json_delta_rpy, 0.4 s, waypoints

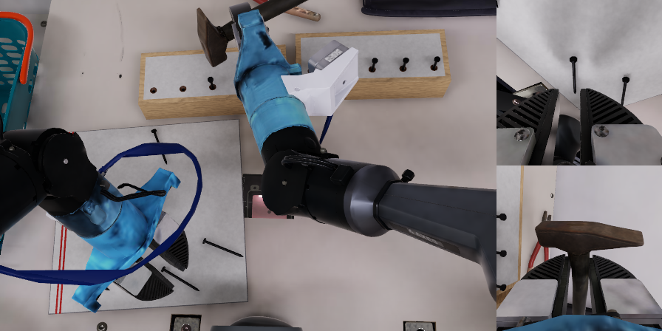R 400 63 150, 92 29 -25, 23 10 97, 20. L 128 146 46, -18 -30 -94, 88 -47 -2, 18. Camera 1 -1 708, 37 8 -93, 4 -100 -7

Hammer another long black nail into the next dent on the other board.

{"right": {"grip": 0.00}, "left": {"position": {"x": 2.7, "y": 0.5, "z": -30.3}, "rotation": {"roll": 0.0, "pitch": -1.0, "yaw": 0.0}, "grip": 0.12}}
